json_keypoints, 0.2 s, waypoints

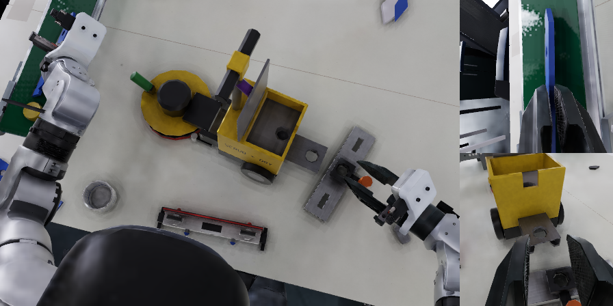R 278 -187 125, 48 83 -27, 86 -50 -1, 28. L 383 335 103, 58 54 -61, -4 -73 -68, 4. Camera 83 -36 761, 27 7 -96, 24 -97 0
{"right": {"points": [219.9, -286.7, 157.4, 256.9, -174.5, 125.3, 298.7, -198.9, 125.0]}, "left": {"points": [313.2, 271.0, 176.9, 382.6, 326.3, 95.2, 383.7, 344.1, 111.8]}}

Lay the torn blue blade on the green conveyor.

{"right": {"points": [219.7, -286.7, 157.6, 256.0, -174.1, 125.3, 299.1, -199.2, 124.9]}, "left": {"points": [314.5, 274.6, 179.3, 383.6, 332.7, 99.6, 384.2, 347.3, 113.3]}}
